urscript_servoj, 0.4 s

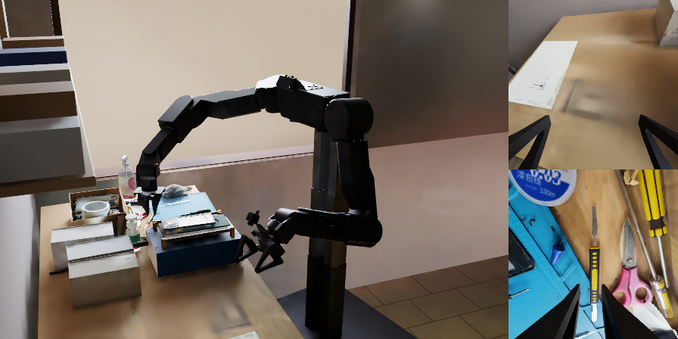R joints -72 41 100 -66 -76 22 62, 609 -292 31, -1 1 -100, 77 -63 -1, 23. L joints 5 -18 7 105 9 -4 -52, 583 337 113, 85 11 -51, 3 -99 -17, 99. Torso joints 53. Base. Camera 1260 1418 853, -51 -79 -34, -84 54 0
servoj([-1.2505, 0.7221, 1.7510, -1.1522, -1.3189, 0.3776, 1.0792]) # right
rq_move(196) # right
servoj([0.0881, -0.3122, 0.1251, 1.8337, 0.1658, -0.0675, -0.9158]) # left
rq_move(3) # left
set_torso([0.053])
set_base([0.000, 0.000, 0.0000])

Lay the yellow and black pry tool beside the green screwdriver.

servoj([-1.2439, 0.7053, 1.7541, -1.1103, -1.3096, 0.3954, 1.0589]) # right
rq_move(193) # right
set_base([0.000, 0.000, 0.0006])
